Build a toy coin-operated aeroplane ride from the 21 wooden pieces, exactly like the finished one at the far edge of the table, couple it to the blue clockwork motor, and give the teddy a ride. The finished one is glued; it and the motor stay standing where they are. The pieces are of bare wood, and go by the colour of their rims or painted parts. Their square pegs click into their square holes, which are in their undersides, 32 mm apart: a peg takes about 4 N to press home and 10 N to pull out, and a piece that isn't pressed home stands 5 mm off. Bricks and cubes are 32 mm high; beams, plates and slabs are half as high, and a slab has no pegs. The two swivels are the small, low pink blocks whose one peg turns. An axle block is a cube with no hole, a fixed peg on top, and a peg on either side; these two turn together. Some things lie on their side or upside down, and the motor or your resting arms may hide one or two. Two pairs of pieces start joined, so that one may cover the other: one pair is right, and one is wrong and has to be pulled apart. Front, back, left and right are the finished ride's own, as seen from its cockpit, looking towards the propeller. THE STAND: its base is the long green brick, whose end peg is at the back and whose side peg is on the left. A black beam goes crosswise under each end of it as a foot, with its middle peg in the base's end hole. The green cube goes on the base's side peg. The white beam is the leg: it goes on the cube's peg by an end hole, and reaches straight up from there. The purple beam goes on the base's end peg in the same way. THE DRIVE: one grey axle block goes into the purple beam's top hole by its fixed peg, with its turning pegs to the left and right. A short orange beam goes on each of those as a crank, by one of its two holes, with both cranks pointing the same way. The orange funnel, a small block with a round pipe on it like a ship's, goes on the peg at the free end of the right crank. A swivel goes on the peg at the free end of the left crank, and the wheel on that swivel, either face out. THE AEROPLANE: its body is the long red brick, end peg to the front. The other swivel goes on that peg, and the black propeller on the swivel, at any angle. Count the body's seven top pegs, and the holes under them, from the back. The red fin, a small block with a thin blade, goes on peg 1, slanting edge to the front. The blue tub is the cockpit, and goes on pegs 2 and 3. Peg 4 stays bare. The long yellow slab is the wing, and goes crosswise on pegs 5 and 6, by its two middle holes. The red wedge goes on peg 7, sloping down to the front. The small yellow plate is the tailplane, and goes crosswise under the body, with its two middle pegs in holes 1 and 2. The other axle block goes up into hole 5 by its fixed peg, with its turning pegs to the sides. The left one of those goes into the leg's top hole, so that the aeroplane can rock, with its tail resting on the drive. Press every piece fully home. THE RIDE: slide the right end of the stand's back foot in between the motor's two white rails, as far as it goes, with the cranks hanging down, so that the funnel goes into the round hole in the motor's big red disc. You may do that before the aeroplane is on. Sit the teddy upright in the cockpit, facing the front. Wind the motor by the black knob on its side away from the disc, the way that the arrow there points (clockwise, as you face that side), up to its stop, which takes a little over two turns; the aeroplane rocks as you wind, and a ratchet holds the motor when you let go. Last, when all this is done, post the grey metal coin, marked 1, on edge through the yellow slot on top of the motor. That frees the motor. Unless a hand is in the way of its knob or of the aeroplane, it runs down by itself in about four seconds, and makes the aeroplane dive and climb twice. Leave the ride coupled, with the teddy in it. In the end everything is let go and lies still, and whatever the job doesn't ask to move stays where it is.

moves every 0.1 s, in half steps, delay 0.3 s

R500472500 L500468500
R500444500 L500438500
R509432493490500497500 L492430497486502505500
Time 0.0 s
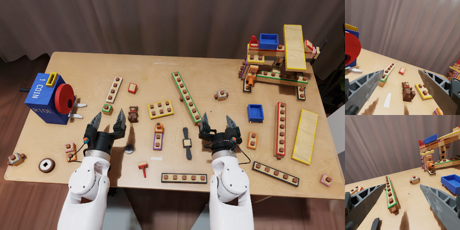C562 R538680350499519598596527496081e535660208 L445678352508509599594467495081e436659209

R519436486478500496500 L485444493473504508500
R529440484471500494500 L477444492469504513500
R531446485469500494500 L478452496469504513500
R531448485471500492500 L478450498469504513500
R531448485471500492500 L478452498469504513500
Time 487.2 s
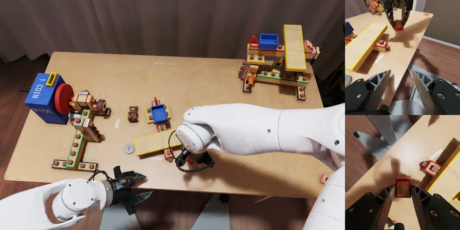C562 R515692313500600502425499566030e573581285 L478697292565570530541500409048e371620242

R479488510502464498490
R479490510502464498490
R479492514504464500490
R479496512504462500490
R481500512504464498490
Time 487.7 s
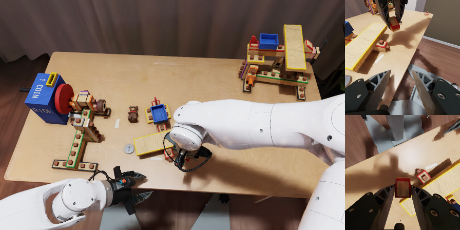C562 R510689315500600504408498540030e569579286 L478697292565570530541500409048e371620242

R479500512504464498490
R479502510504464500490
R481502510502466500490
R489502507502480498490
R491500507502484498490
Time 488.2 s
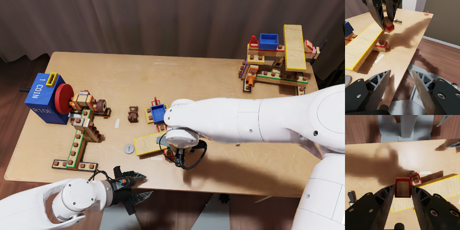C562 R505688317499600507400498508030e564577288 L478697292565570530541500409048e371620242

R489502507502478500490e494508504
R487502507502476500490e494508504
R490502503500488500490
R490502503502486500490
R486502505502480500490
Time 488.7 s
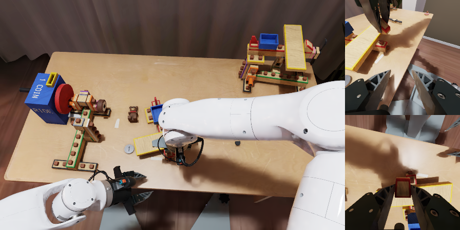C562 R502689319498600508401499486030e561577290 L478697292565570530541500409048e371620242

R490502501500486500490
hold
hold
hold
R492504499
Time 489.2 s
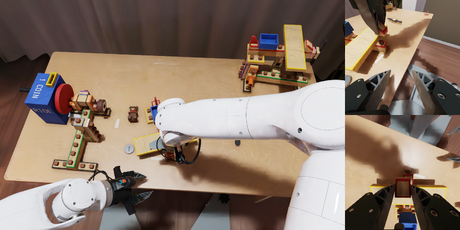C562 R500689320497600509403499474030e560578290 L478697292565570530541500409048e371620242

R486508499502500500490
R484508497
R486506497504500500490
R490504499
R494508499
R496510500
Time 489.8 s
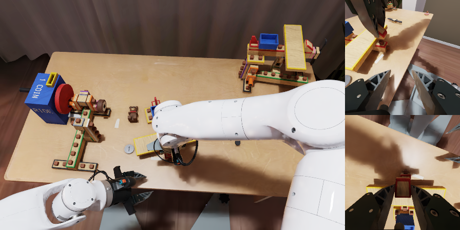C562 R497690320497599510403500474030e558579291 L478697292565570530541500409048e371620242

R496510500
R496506500
hold
hold
hold
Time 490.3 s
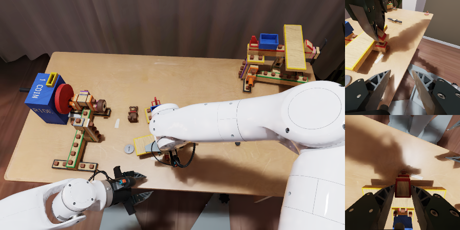C562 R496692319497599511403500474030e557580292 L478697292565570530541500409048e371620242

R500500500506500503490
R500500502512500505490
R502500498512500505490
R500500500514500505490
R502500498508500503490
R502500496
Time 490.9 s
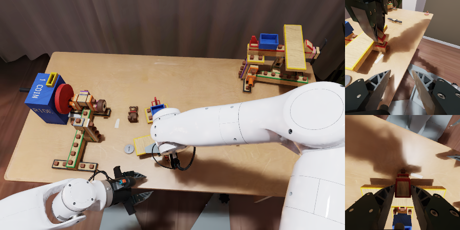C562 R495693320495598517403499474030e558580291 L478697292565570530541500409048e371620242

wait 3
R502498500
hold
R502504500
R500508502
R500510500
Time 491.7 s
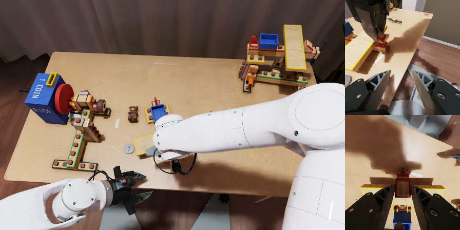C562 R495693320493597522403499474030e559580291 L478697292565570530541500409048e371620242

R500510500
R500508498
R500506498
R500506498
R500506498
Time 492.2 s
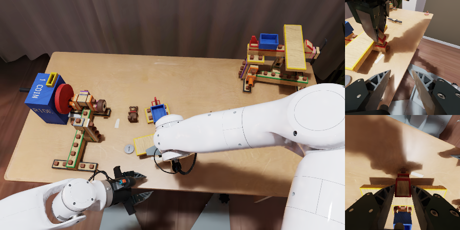C562 R496693320493597522404499474030e559580291 L478697292565570530541500409048e371620242

R500506498
R500506498
R500506498
R500506498
R500506498
R500506498
R500506498
R500506498
R500506498
R500498498
R500490500502500498490
R500490500
R498494500
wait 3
R500498498496502500490
R498498496492502499490
hold
hold
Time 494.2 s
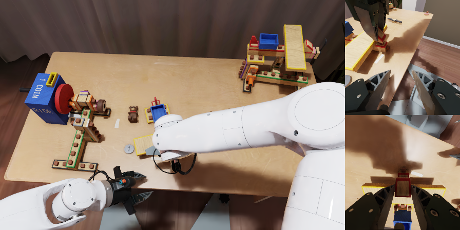C562 R496692320494597522403500474030e559580291 L478697292565570530541500409048e371620242

hold
hold
R502502498496498498490
R502504498
hold
R500504498
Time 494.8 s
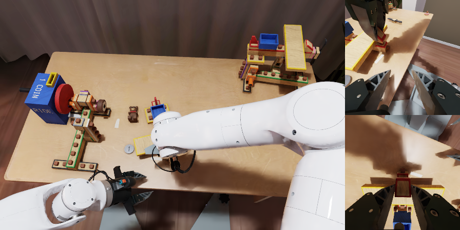C562 R495692320495598519403500474030e558580291 L478697292565570530541500409048e371620242

R500506498
R500510498
R500510500
R500510500
R500508498
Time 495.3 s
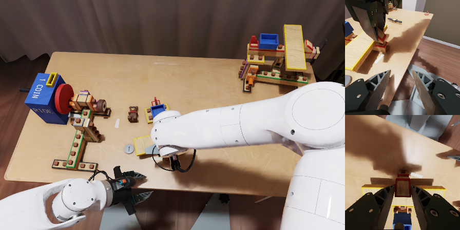C562 R496693320495598518403500474030e558580291 L478697292565570530541500409048e371620242

R500506498
R500504498
R500504498
R500504498
R500504498
R500504498
R500504498
R500504498
R500504498
R500504498
R500504498
R500504498
R500498498
R500490498502500502490
R498494498
R498500498
R500502498
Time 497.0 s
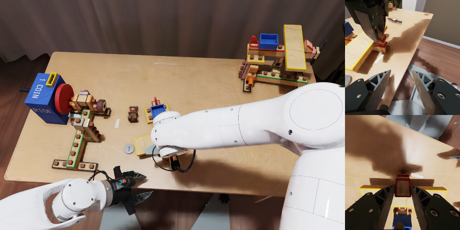C562 R495693320495598519403500474030e558581292 L478697292565570530541500409048e371620242

R502502496
R504502498
R506504500
R506504501
R504502502
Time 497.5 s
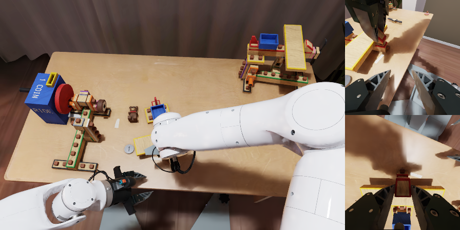C562 R495693319494598519403499474030e558580291 L478697292565570530541500409048e371620242

R502502502
R502502502
R500504502
R498504502
R498504498
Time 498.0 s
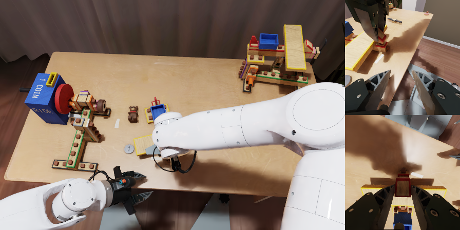C562 R496693320494598520403499474030e558580291 L478697292565570530541500409048e371620242

R496502496
R496502496
R496504494
R500504494
R499504492
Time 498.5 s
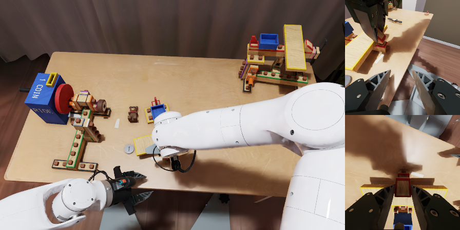C562 R496693321494598520403500474030e558580291 L478697292565570530541500409048e371620242

R501504492
R503504492
R504506498
R502506504
R500506504
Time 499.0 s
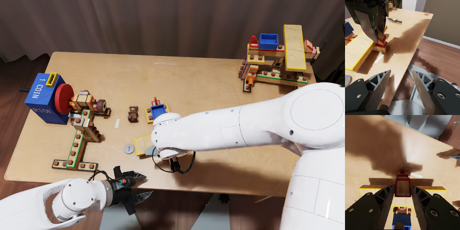C562 R495694320494598520403499474030e558581291 L478697292565570530541500409048e371620242

hold
hold
hold
hold
R500492498
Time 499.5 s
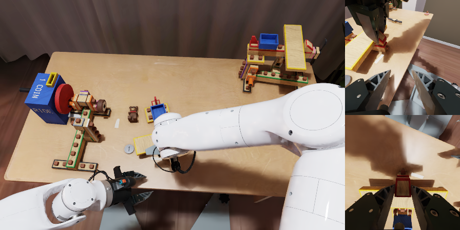C562 R495694320494598519403499474030e558581291 L478697292565570530541500409048e371620242

R500484498
R502478498
R502476498
R502484498
R500494500
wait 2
R502504502
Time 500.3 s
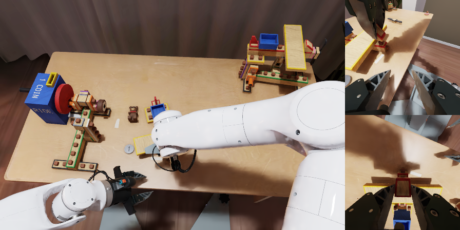C562 R495690320494598519404499474030e559579291 L478697292565570530541500409048e371620242

R500510504
R500510502500500498490
R500506498
hold
hold
hold
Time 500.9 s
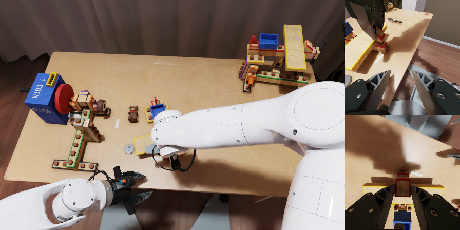C562 R495691320494598519403500474030e558579291 L478697292565570530541500409048e371620242

R502504498496502498490
R500506498494502499490
R498504500
R498502498
R498504498
R498508500
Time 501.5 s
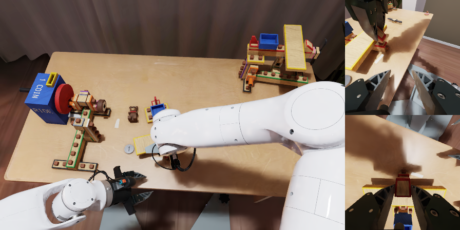C562 R496692320496598517403500475030e558580291 L478697292565570530541500409048e371620242

R498510500
R500510500
R500506498
hold
hold
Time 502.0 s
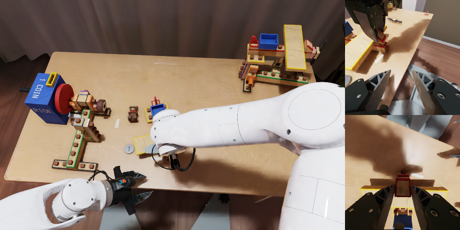C562 R496694320496598517403500475030e557581292 L478697292565570530541500409048e371620242

hold
R500500500488500497490
R500502500477500494490
R498504502486502495490
R498506502
R498508500
R500508500
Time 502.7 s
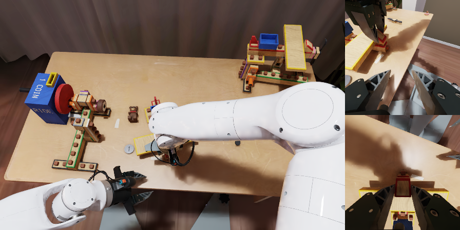C562 R496694320498600508403500475030e555581292 L478697292565570530541500409048e371620242

R500510500
R500510500
R500512500
R500510500
R500506498
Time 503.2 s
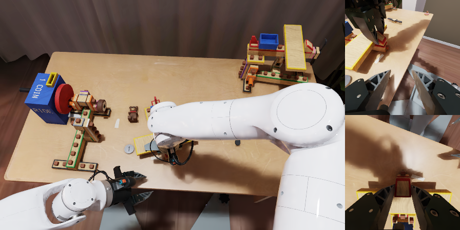C562 R496696320499600507403501475030e554583293 L478697292565570530541500409048e371620242

R500504498
R500504498
R500504498
R500500498
R500496498
R500490498
R500486498
R500488500
R500492500
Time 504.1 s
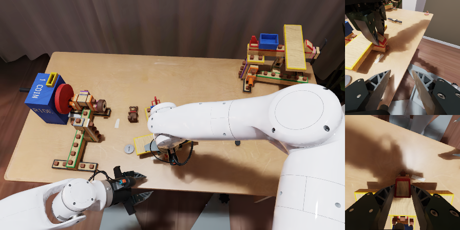C562 R495697320499600507403501475030e554583293 L478697292565570530541500409048e371620242

R500496500
R500496502
hold
R500496502
hold
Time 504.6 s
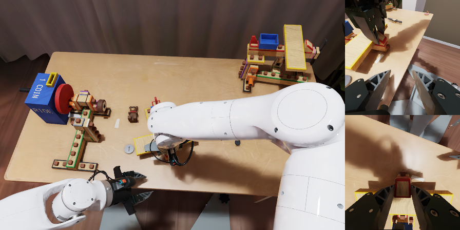C562 R496695320499600507403501475030e554582293 L478697292565570530541500409048e371620242

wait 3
R500506502
R500512502
R500512500
R498506498500498500520
R498504498500498500520
R498504498500500500517
R500504498
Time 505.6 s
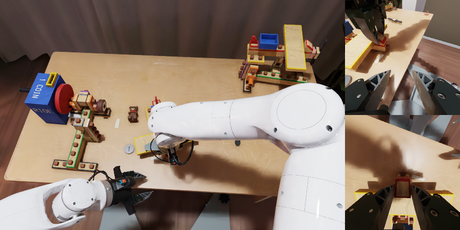C562 R496696320499600507403501475032e554583293 L478697292565570530541500409048e371620242

R500504496
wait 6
R500472498
R502444496
R527440514500504500511
R552456524500508500511
